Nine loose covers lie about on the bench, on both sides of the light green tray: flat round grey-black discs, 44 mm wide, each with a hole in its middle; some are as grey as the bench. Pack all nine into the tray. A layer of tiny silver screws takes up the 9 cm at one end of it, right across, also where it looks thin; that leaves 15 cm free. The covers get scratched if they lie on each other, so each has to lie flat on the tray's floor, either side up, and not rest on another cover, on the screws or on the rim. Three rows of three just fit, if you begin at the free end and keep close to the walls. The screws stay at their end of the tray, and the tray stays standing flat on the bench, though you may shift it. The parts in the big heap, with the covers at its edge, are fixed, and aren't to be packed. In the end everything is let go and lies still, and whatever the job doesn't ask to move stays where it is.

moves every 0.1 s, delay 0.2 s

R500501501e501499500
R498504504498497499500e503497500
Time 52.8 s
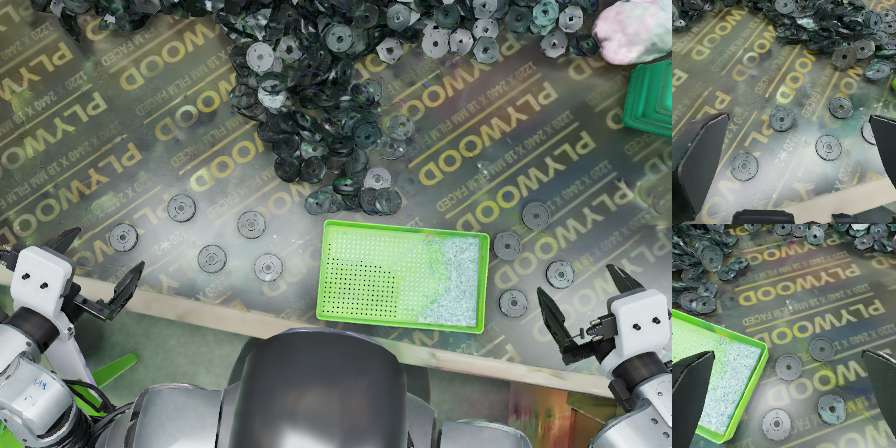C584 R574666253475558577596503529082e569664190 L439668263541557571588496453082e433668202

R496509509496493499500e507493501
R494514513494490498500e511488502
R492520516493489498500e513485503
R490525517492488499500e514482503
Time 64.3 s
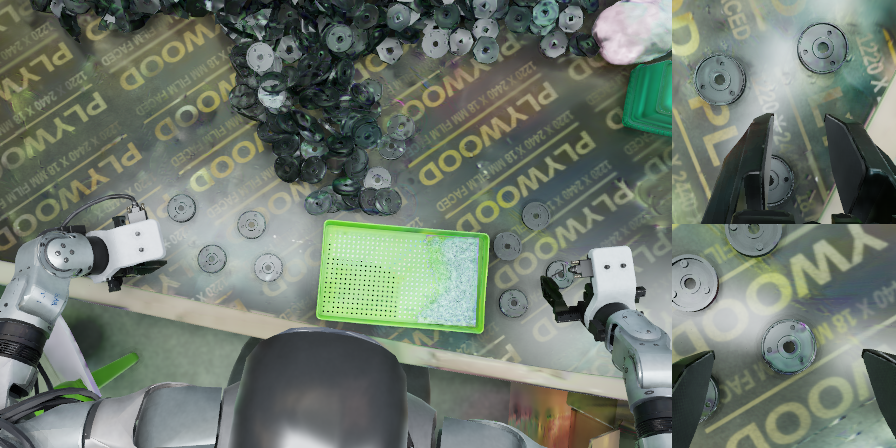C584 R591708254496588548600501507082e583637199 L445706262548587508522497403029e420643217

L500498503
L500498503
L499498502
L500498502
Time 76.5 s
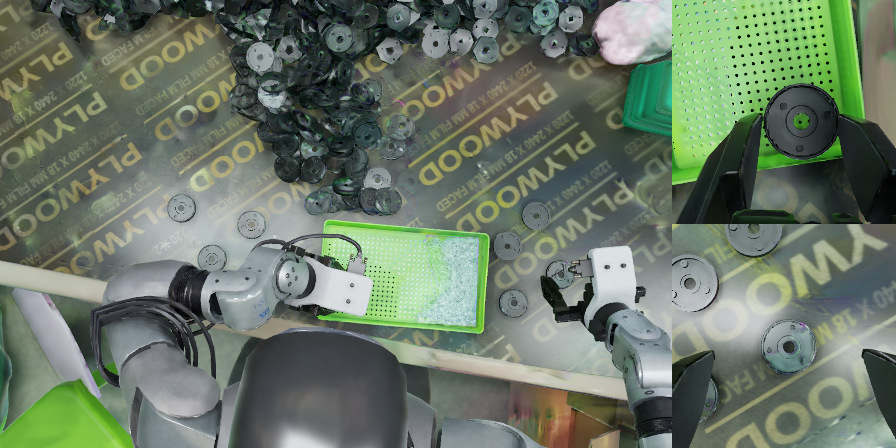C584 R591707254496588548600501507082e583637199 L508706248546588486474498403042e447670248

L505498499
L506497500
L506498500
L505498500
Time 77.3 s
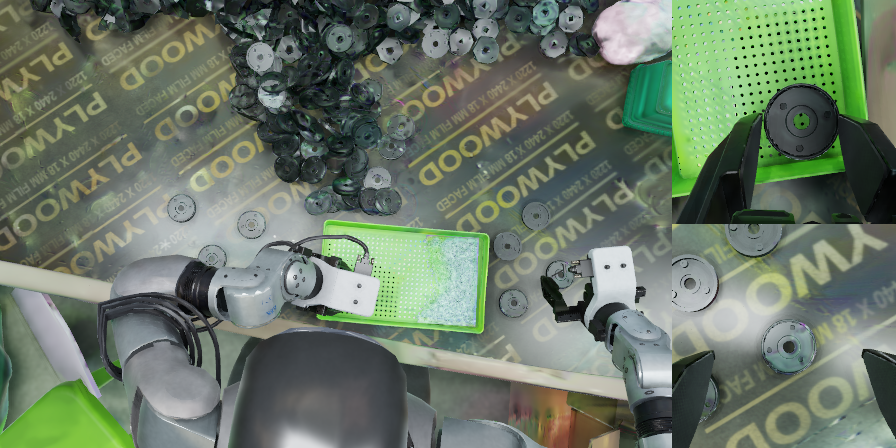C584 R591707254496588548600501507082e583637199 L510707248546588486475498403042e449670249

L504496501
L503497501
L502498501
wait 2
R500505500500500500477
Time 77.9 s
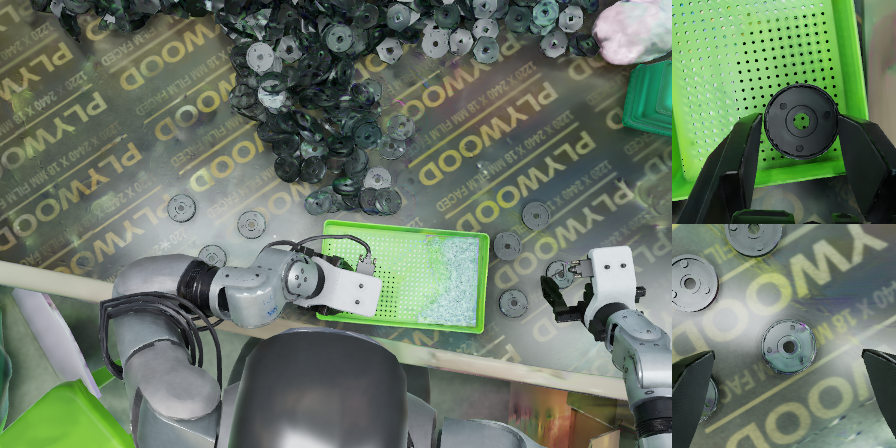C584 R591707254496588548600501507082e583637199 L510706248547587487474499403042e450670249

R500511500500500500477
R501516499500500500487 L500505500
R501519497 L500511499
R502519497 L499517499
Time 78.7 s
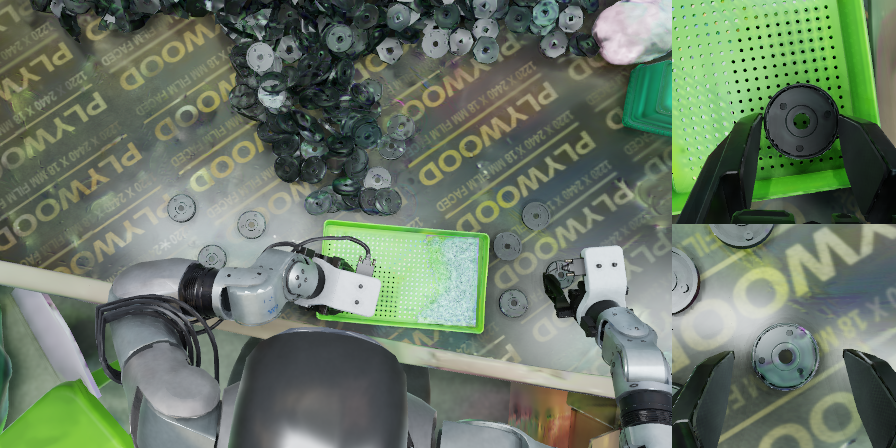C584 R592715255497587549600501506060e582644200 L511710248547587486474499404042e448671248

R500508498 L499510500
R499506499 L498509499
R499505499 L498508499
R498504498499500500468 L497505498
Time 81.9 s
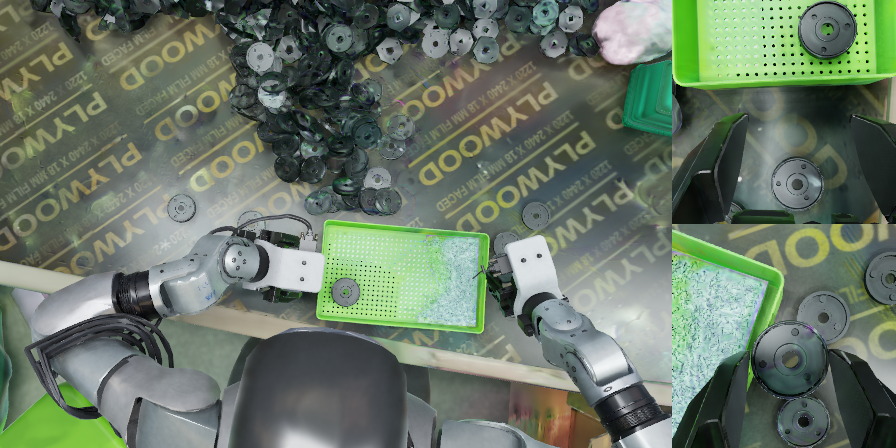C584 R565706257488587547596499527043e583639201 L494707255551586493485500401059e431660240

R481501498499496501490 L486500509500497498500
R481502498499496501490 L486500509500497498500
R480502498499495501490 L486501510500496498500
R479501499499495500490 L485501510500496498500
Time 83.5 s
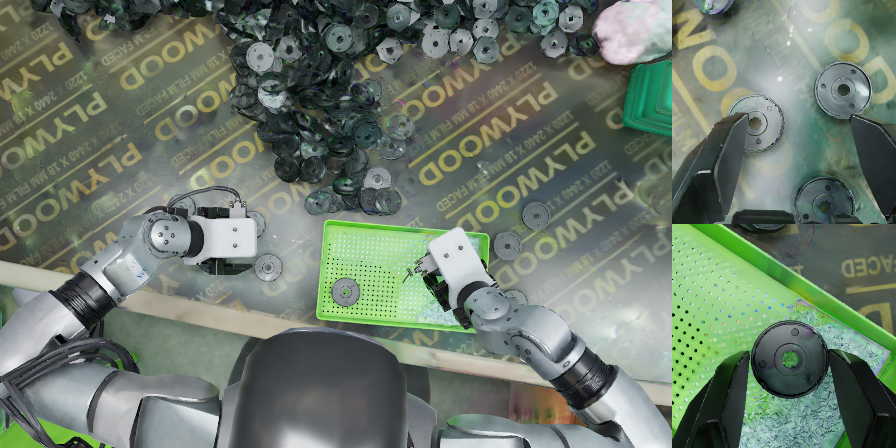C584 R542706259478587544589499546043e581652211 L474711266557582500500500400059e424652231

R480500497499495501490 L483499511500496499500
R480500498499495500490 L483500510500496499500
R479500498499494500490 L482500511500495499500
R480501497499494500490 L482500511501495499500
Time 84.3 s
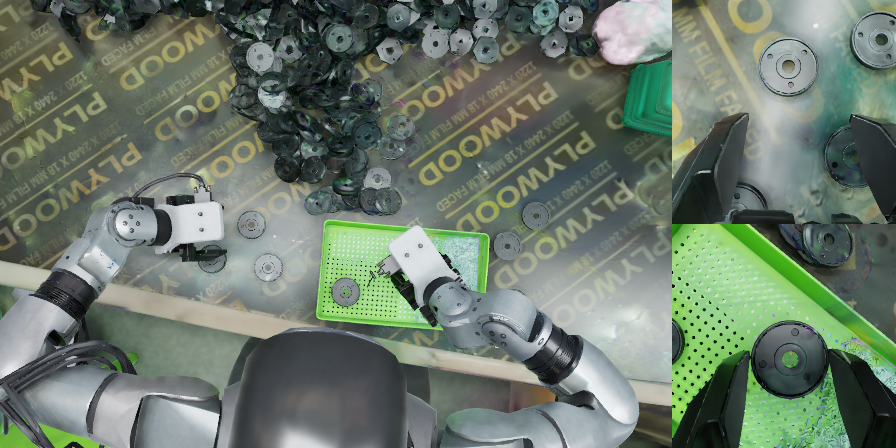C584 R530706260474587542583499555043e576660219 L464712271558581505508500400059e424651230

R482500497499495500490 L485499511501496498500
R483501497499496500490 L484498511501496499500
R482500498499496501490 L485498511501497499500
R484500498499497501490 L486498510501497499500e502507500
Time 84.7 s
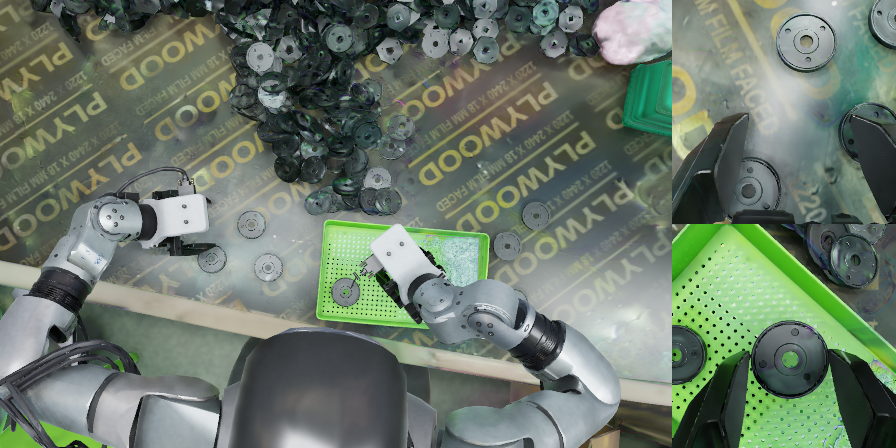C584 R524706261472587540581499559043e573662224 L459713273559580506511499401059e424653230

R486499498500497500490 L487498509502497499500
R486499498500497500490 L487498509502498500500
R487499499500497500490 L487498508
R488499499500497501490 L488498508501498500500
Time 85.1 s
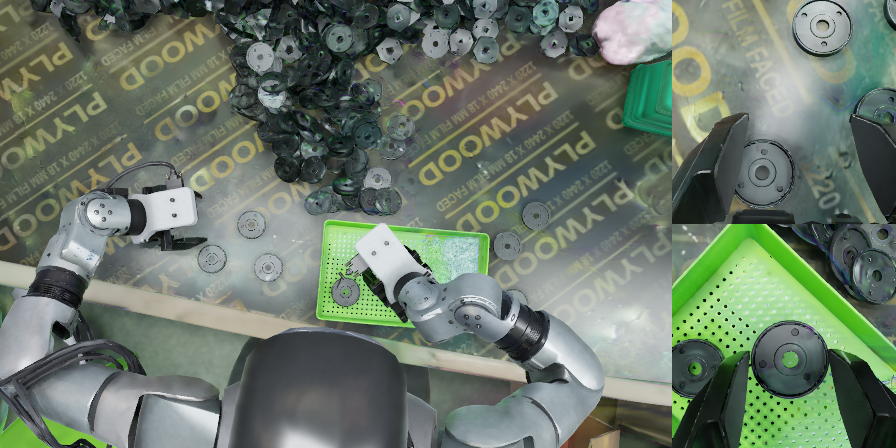C584 R520707261471587539579499561043e570665226 L456714275561579507513499401059e425655231

R489499498500497501490 L489498507
R489498498500497501490 L490498507
R489498499500497501490 L491498506
R490498499500497501490 L491497506
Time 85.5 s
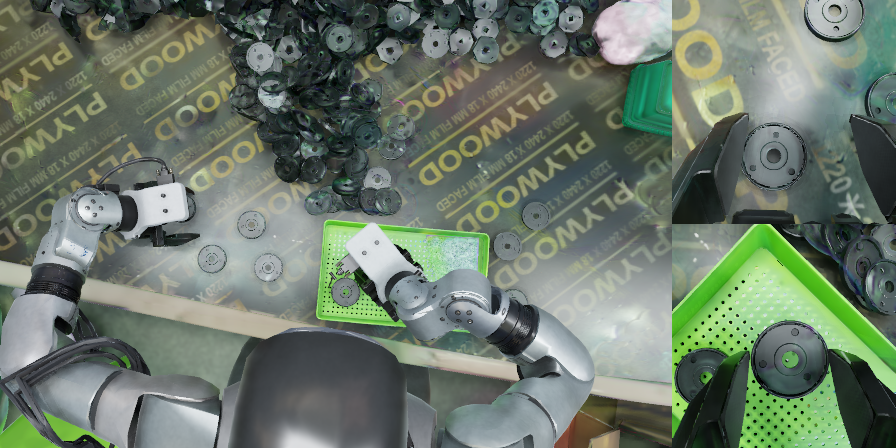C584 R517707261471587539579499562043e568666228 L453714277561579507514498401059e426656232

R491498499 L492497506501498500500
R491498498 L493497506
R491498498 L493497505
R492498499 L493497505
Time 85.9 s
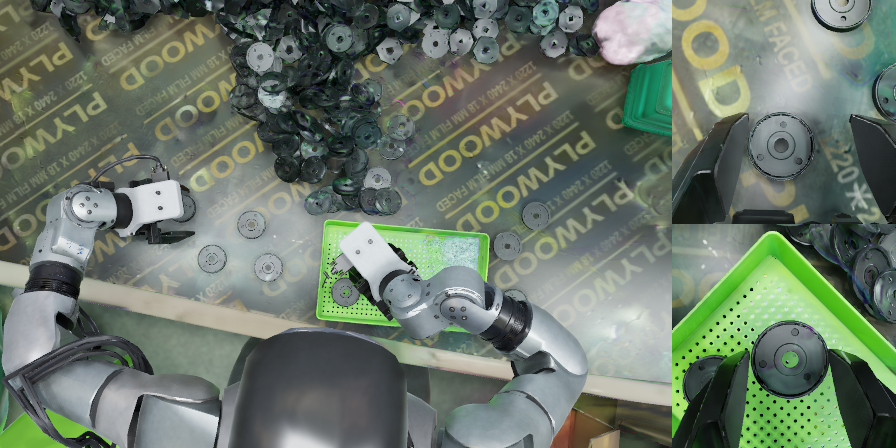C584 R515707261470588538578499562043e567667230 L452715278561579507515498401059e426657232

R492498499500497500490 L493497505
R493497499501497500490 L494497505
R492498498 L494497505
R492498498 L494497505
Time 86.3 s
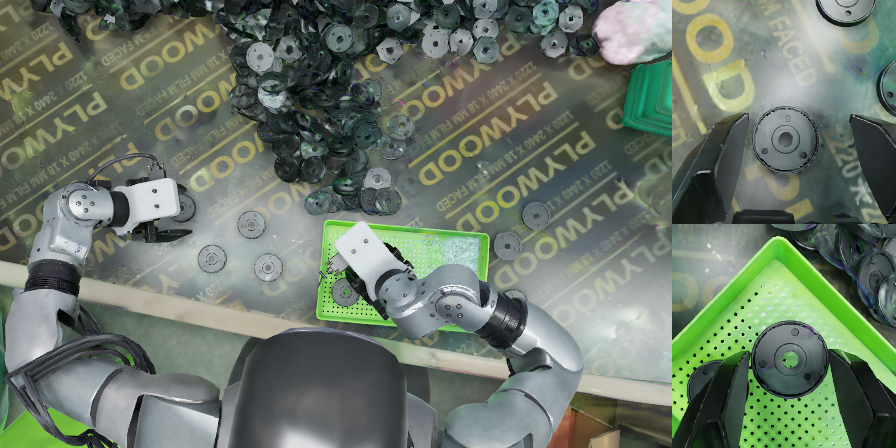C584 R514707261471588538578499563043e566667230 L450715278561579508515498401059e427657233

R491497498 L494497505
R492497499 L493497505
R491497499 L493497505
R491498499 L493498505
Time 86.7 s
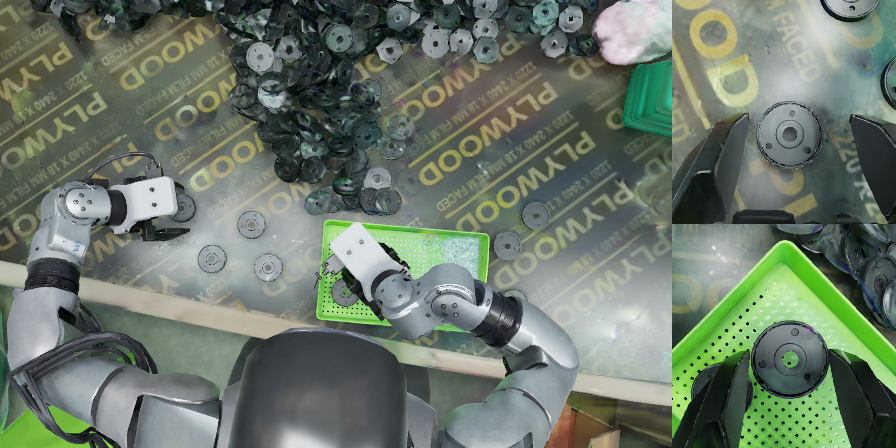C584 R513707261471588538577498563043e564668231 L449715279561579508515498401059e427658234

R492497499 L494498504
R494497499 L495497504
R494497499 L496497503
R494497499 L496497503
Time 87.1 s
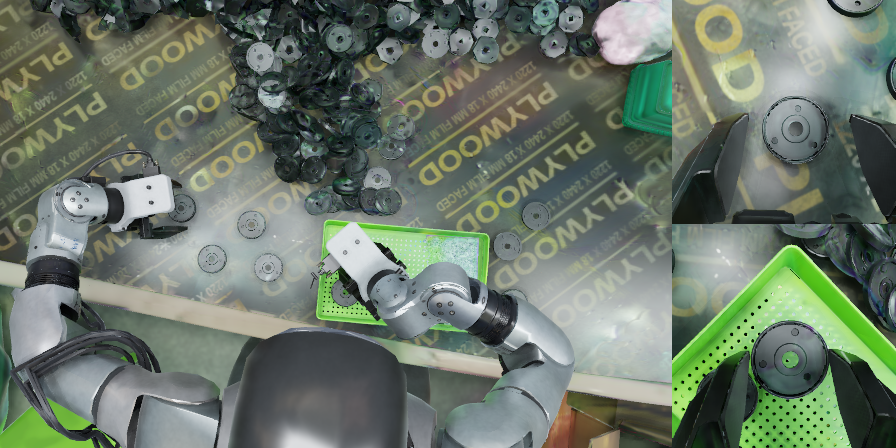C584 R512707261471588538577498563043e563668232 L448715279561579508515498401059e428659234

R494497499 L497497503
R496498499 L497497503
R497498499 L497497503
R498499500 L498497502
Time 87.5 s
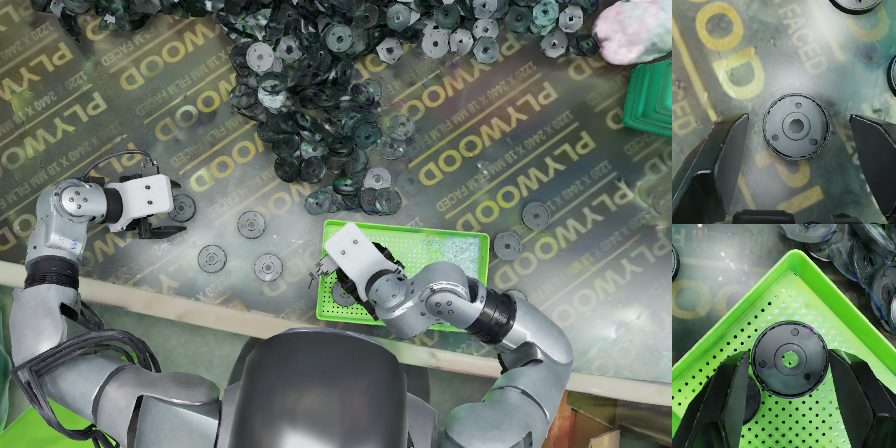C584 R511707261470588538577498564043e563668232 L448715280560579508515498401059e428658234

L498498501
hold
hold
hold
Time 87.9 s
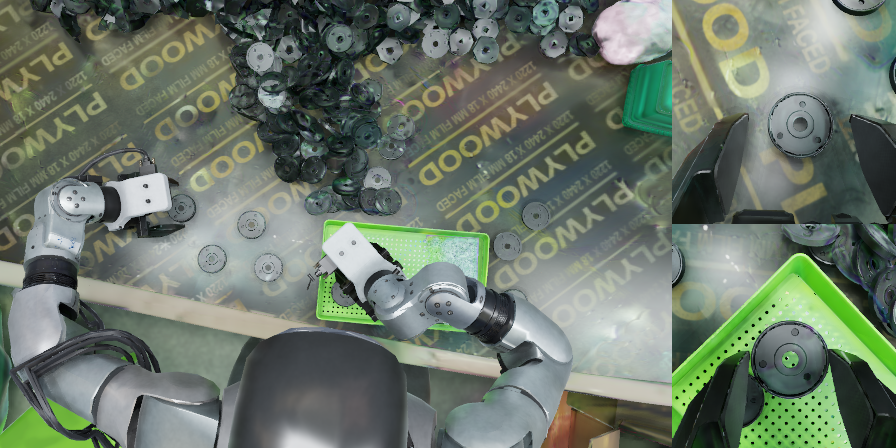C584 R510706261470587538576498565043e563668232 L448714280561579509515499401059e428658234

R499504498
R498507497
R499512498
R500515499
R502518500
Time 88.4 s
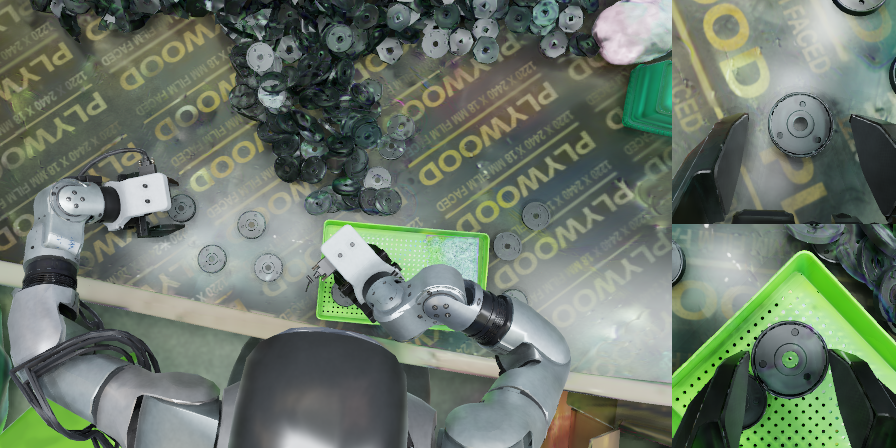C584 R510708260469587538576498565043e563669231 L448714280561579509516499401059e427658234

R501516500
R501513500 L500503500
R501510500 L500507500
R501508500 L500510499
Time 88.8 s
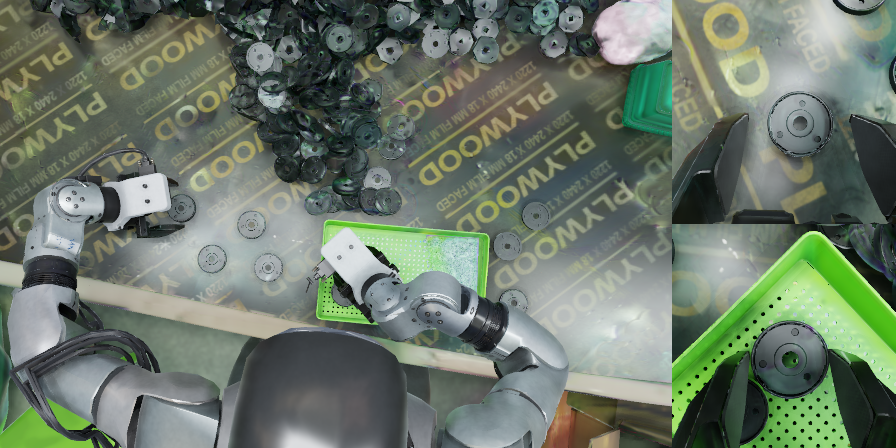C584 R510713260470587538576498565043e562670229 L447714280560579509516499401059e428658234

R501507500 L501511498
R499504497 L500511498
R497502494 L501509498
R495501491 L501508498
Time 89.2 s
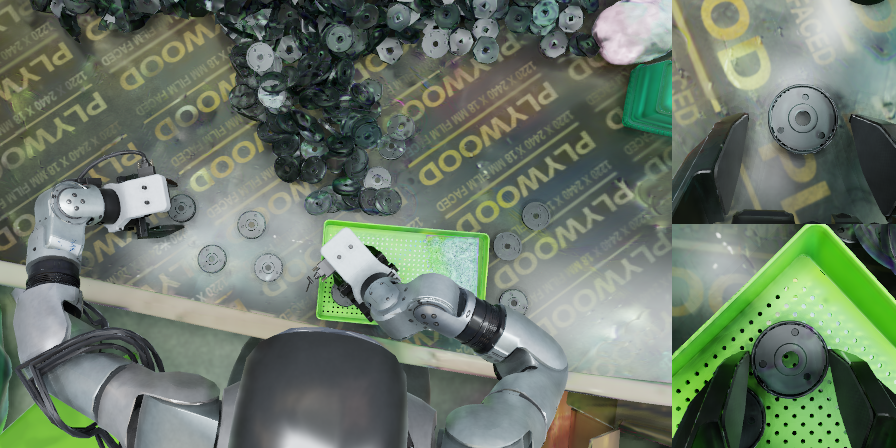C584 R510715260470587539576498564043e562671229 L447717280561579510517500401059e429660235

R494500490 L501506498
R494500490 L502504498499501500469
R494501490 L503503498499500500469
R495501490 L503503498499500500481
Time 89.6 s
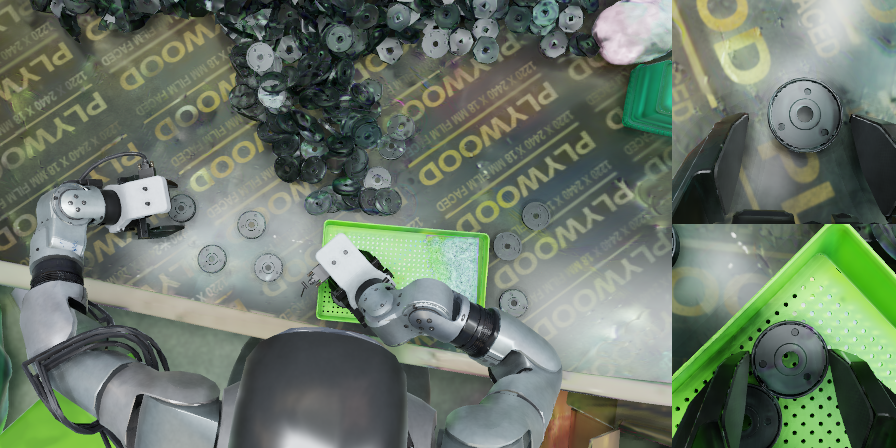C584 R508715258469587539577498564043e561672228 L446718280561579510517500401053e430661236

R495501490 L503503498499500500487
R496500491 L502503498499501500487
R497501492 L502503498499501500487
R498501494499499500514 L503498497
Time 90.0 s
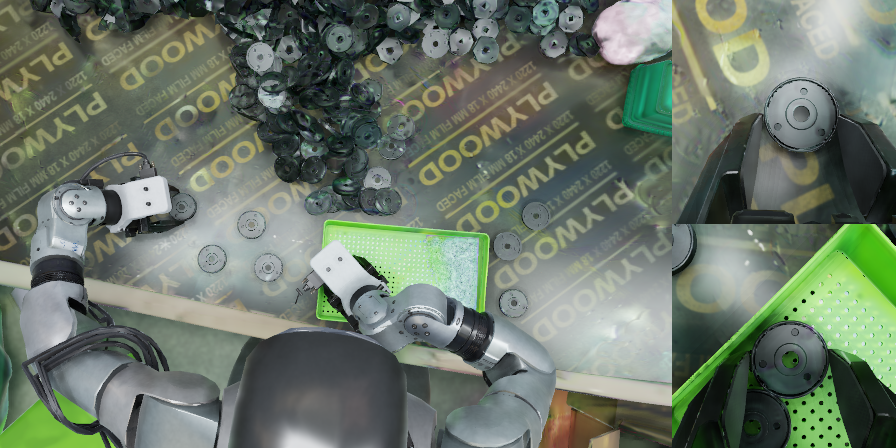C584 R506715256470587539577498564043e560673227 L447718280561579510517500401042e429661236

R499501495499499500508 L505493496
R499501496 L509490495
R499501496 L512487498501501499490
R499483496 L523480496502503499490
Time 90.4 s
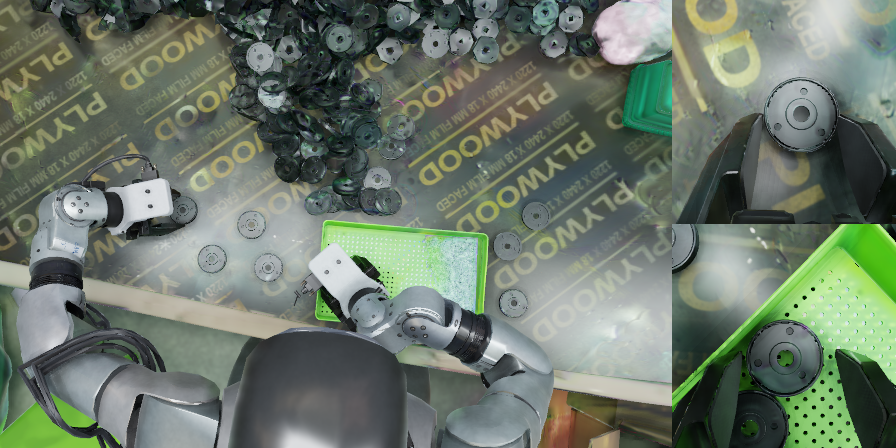C584 R506715256471587540577497564051e559673227 L447718278560579508516498401042e428660234

R500465497 L531475493502504499490
R505467500 L530477493501504499490
R511481501 L525482496501502498490
R516494502 L517487498
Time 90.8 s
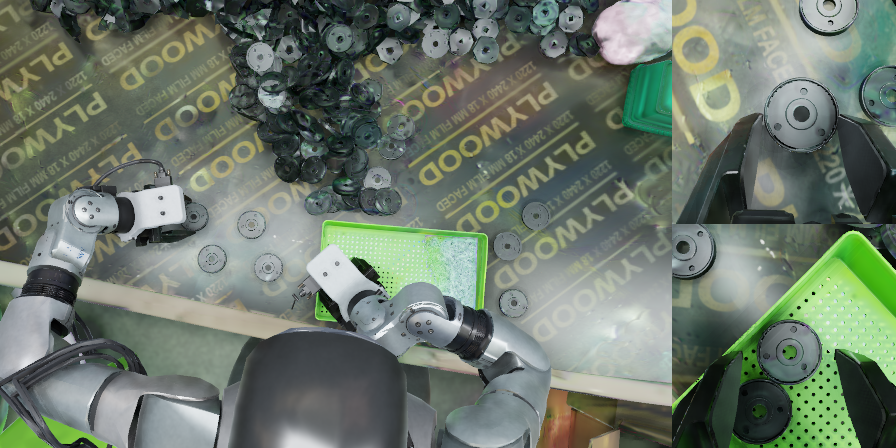C584 R506708255470587539576498565050e559673228 L454713275560580506512498401042e425655231

R516498504 L514488498501501500490
R517499504 L514488498
R518499506501500500506 L515491497501502499490
R518499506501500500506 L515493497
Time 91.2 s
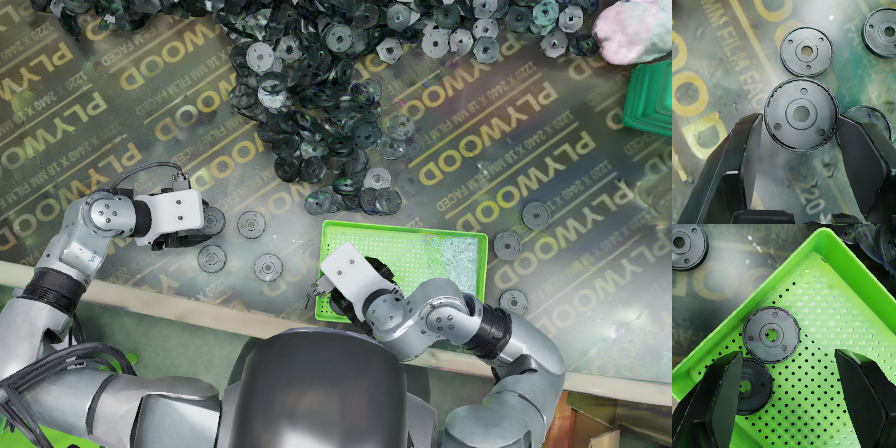C584 R510706255469587538576499565050e562671228 L460709274561579505511498401042e424651230

R518500506 L516495497501502499490
R518500507 L516496496
R519499507e516486495 L515497495
R518499507501500500500e516485496 L515497495501502500490e501504498
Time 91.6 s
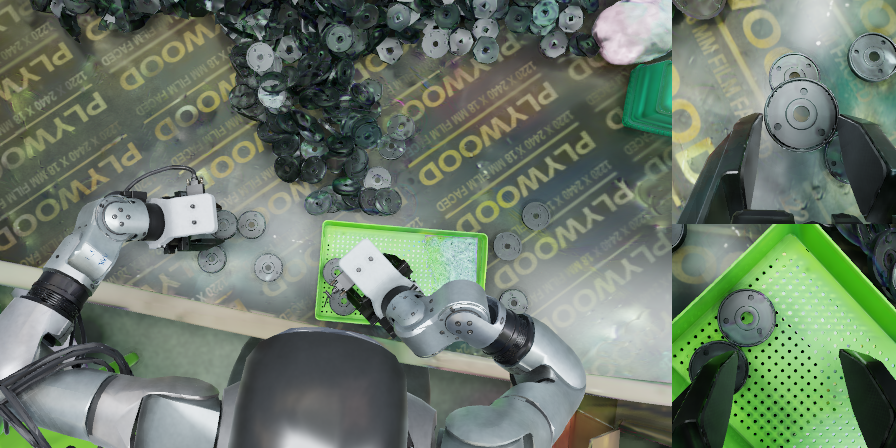C584 R516706256469588537576500565055e568668225 L465707272561579504509498400042e423650230

R517499507 L515497495e501506498
R516499507 L515497497502502500490
R518499508 L515497497502502501490
R519499508 L516498496502502500490
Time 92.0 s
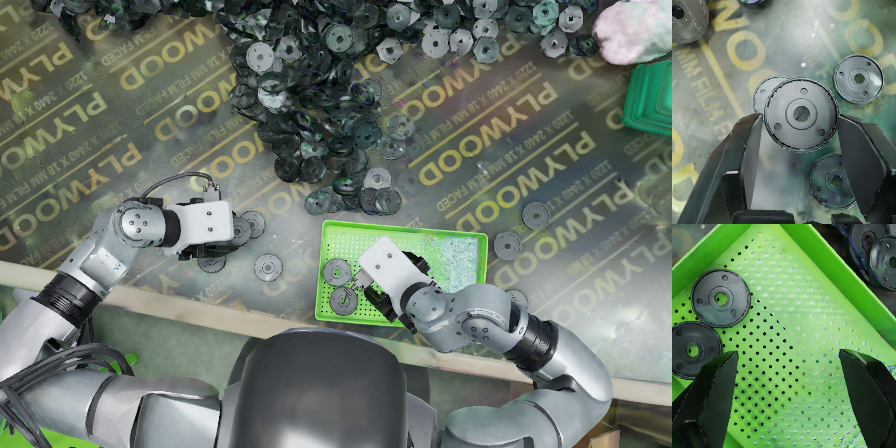C584 R522706256468588536575500566056e573663223 L470707269562579503508498400042e423651229

R519498509502500499500 L517498495502503500490
R520498509 L517499495
R519498509 L517498495
R518499508 L516499495501502500490
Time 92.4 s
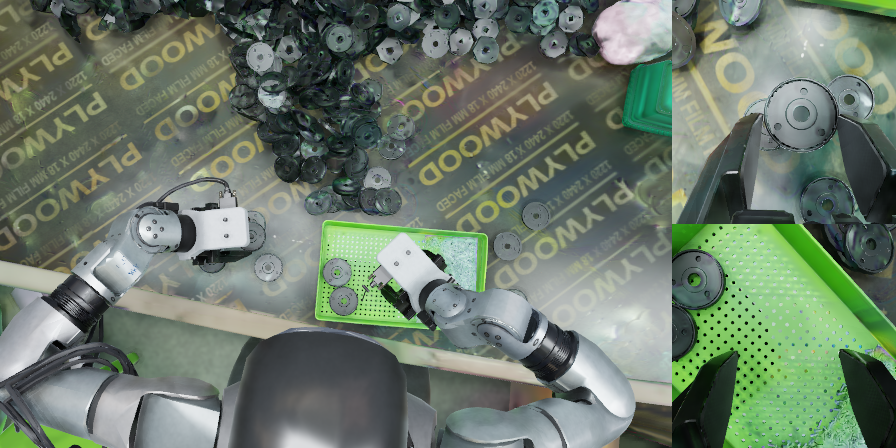C584 R528706257468588535574501567056e576659220 L475707268561579502506499400042e424653230

R518498509 L516499494
R520499509 L516499495501503500490
R521499510 L516499494
R521499510502501500500 L516499494501503500490
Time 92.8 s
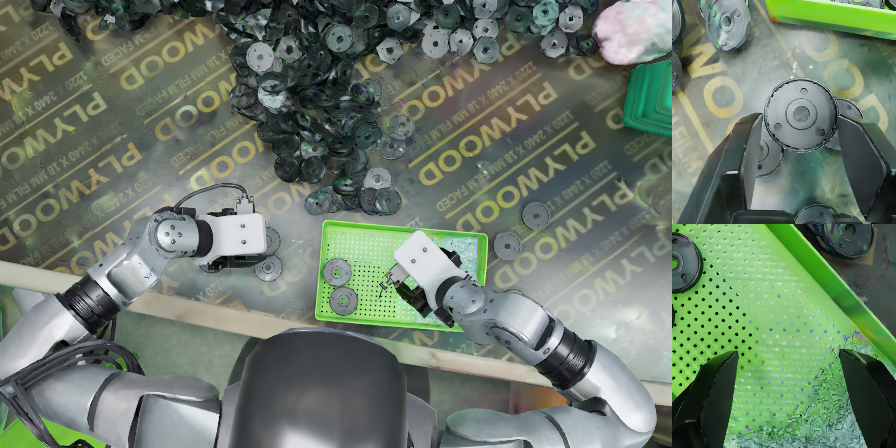C584 R533707258468588534574501567056e579655218 L481707266562579502504499400042e425655231

R521498510 L516499493
R522498510 L517499494501503500490
R522498510503500499500 L517499494
R521498510503500498500 L516499494
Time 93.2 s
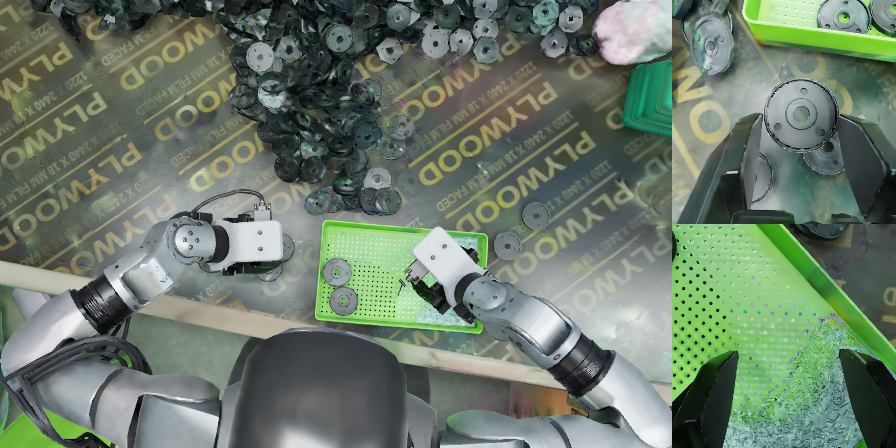C584 R539707259467588534574502567056e581650215 L486707263562579500502498400042e426657232

R522498510503501498500 L515499494501502500490
R521498510503501499500 L516498494501503500490
R523498510503501498500 L517498494501503500490
R523497511503500498500 L517499494
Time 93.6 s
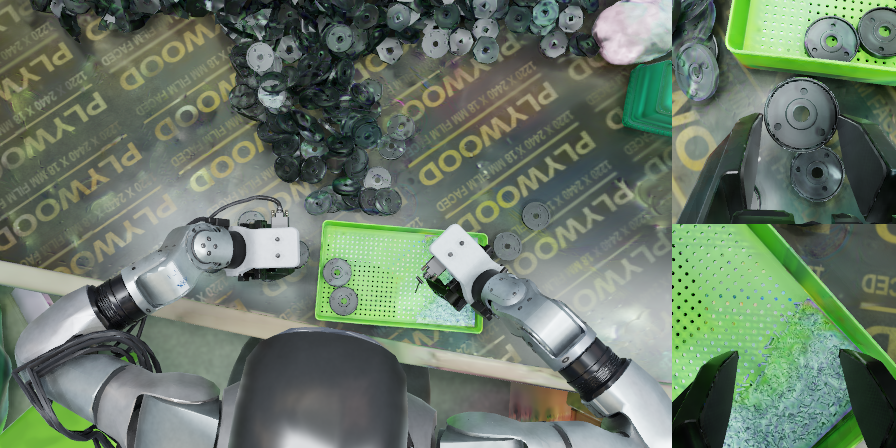C584 R544707260466588534574502568056e582646213 L491707261561579499500498400042e428660234

R524497510502500498500 L516499494501502500490
R524498510 L516499494501503500490
R524498510502501498500 L516498494502503500490
R523498509503501498500 L516499494502503500490
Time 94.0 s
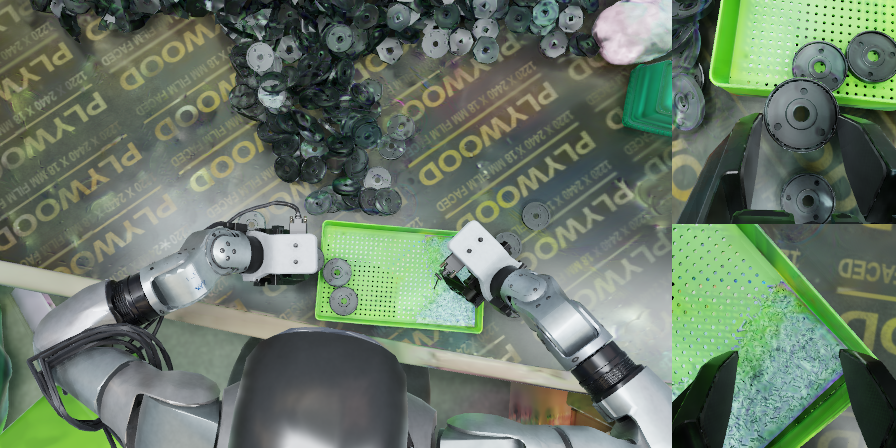C584 R550707261465588534573503568056e583644212 L497707259561579497498498400042e431663237

R524497509503501498500 L516499494
R524497509503500498500 L517498494
R525496510502500497500 L517498494501502500490
R525497509502500497500 L517498493
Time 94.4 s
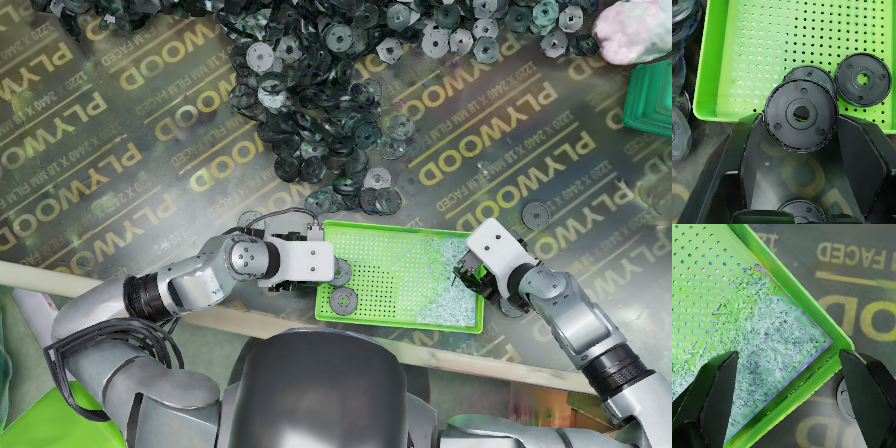C584 R555708262465587534573503568056e583642211 L502707257561579496496498400042e435666239

R525497509502501497500 L516499493501503500490
R525497509503501498500 L516498493501503500490
R525497508502501497500 L516498494501503500490
R524497508502500497500 L515498495
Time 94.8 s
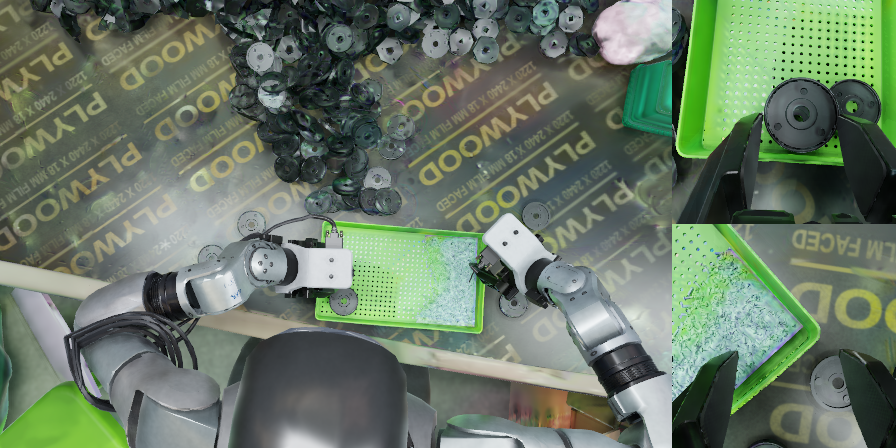C584 R561708263464587534573503569056e583641211 L507707255561579495494498400042e440669241

R520496507502500497500 L511498496
R518498507502500497500 L510498497
R517500506502501498500 L511498497502502499490
R518501506501501497500 L512497497502502499490
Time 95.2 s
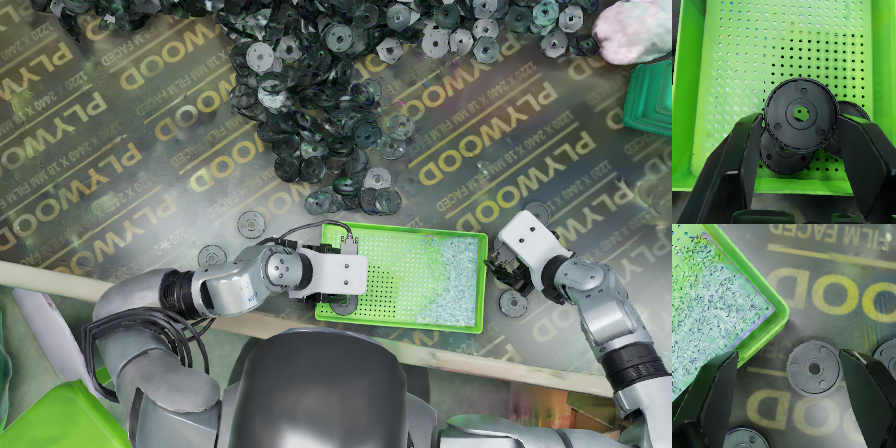C584 R566708265464587534572503569056e583641211 L511707253560580494493497400042e444672243

R515500505 L509498498
R512501504501501497500 L508498499
R510503504 L508498499
R510503504 L509497499
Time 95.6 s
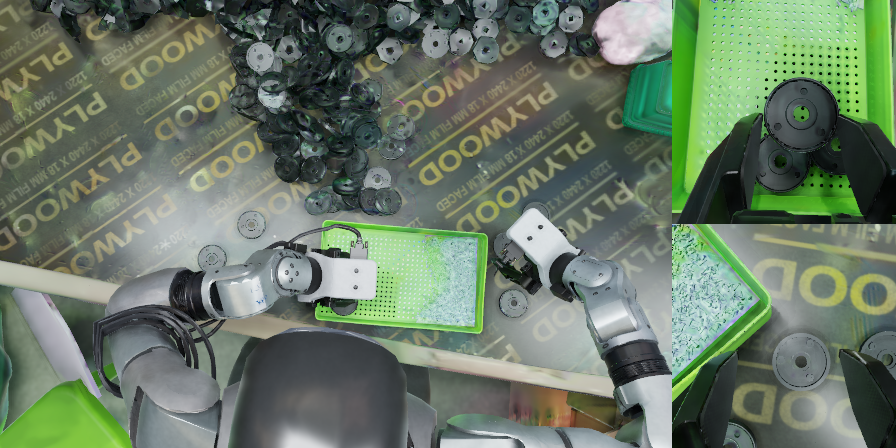C584 R568709265465587534572503569056e583642211 L514707251560580493492498400042e447673244

R510503504 L509497499
R510502504 L508497500
R510502504 L508498500
R510502504 L507498500
